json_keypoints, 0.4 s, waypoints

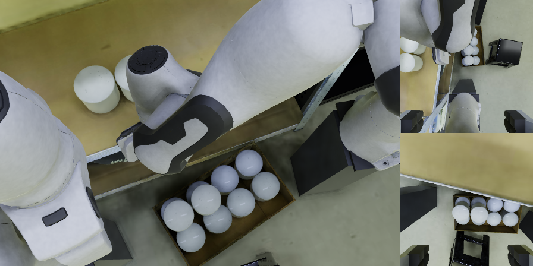R 126 74 538, -24 3 -97, 24 -97 -8, 76. L 8 211 905, 2 1 -100, -99 -13 -2, 78. Camera -130 93 1409, 28 -10 -95, -34 -94 0
{"right": {"points": [154.8, 70.5, 655.0, 115.0, 120.2, 542.6, 137.6, 27.4, 534.4]}, "left": {"points": [4.9, 209.4, 1025.3, -40.7, 204.3, 904.2, 56.1, 217.3, 906.6]}}

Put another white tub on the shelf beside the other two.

{"right": {"points": [76.4, 45.2, 542.1, 37.0, 80.3, 427.6, 63.0, 7.3, 422.6]}, "left": {"points": [4.8, 209.4, 1025.4, -40.9, 204.4, 904.2, 56.2, 217.3, 906.6]}}
